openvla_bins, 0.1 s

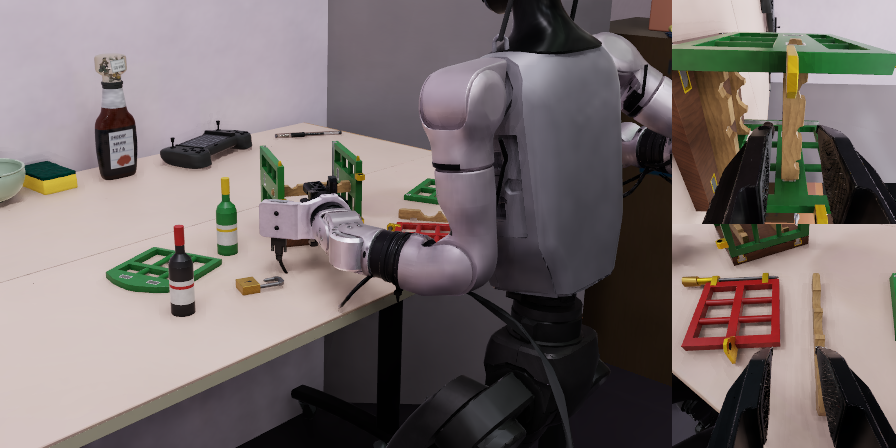R 239 -45 1396, -90 36 26, 16 -29 94, 27. L -38 -40 1313, -27 -31 91, 0 -95 -33, 26. Camera 466, 0 -95 -32

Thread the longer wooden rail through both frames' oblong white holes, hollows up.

132 130 130 128 130 127 87 128 128 128 128 128 128 77
